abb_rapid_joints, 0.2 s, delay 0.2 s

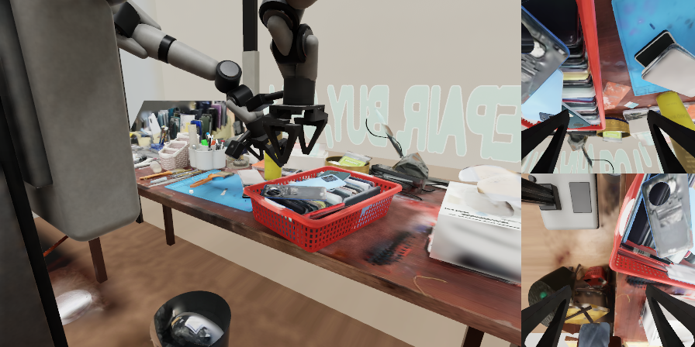R joints -54 73 -75 -142 -6 58 -57, 297 -175 224, -2 1 -100, 100 1 -2, 89. L joints -59 25 -79 -86 -76 -28 -41, 474 2 145, 40 -13 -91, 30 95 -1, 89. Camera -165 -428 349, 77 56 -30, 59 -81 0
T_ROB_R: MoveAbsJ [-54.2,73.2,-75.2,-141.9,-5.9,58.1,-57.5], vmax, fine, tool0;
T_ROB_R: g_MoveTo 88.9;
T_ROB_L: MoveAbsJ [-58.8,24.8,-79.2,-85.9,-76.3,-28.1,-40.9], vmax, fine, tool0;
T_ROB_L: g_MoveTo 89.4;

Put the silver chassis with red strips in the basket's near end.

T_ROB_L: MoveAbsJ [-57.0,27.1,-77.2,-86.8,-71.6,-23.7,-47.1], vmax, fine, tool0;
T_ROB_L: g_MoveTo 90.0;
